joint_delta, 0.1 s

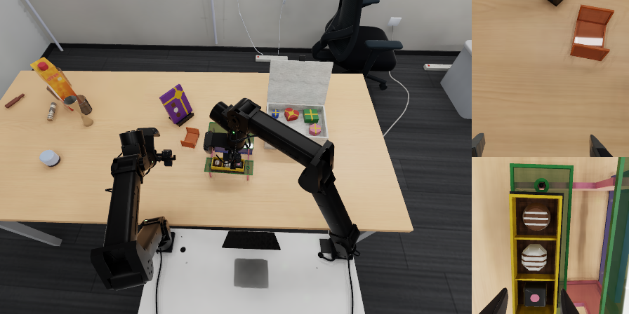R joints 55 129 131 -80 -2 -35, 275 79 137, 4 19 -98, 100 -3 3, 33. L joints 14 51 43 -38 9 9, 266 341 144, 65 2 -76, 2 -100 0, 69. Camera -189 31 905, 51 3 -86, 4 -100 -2

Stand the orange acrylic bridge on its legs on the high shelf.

R475392362624465428510 L457538467593483484504
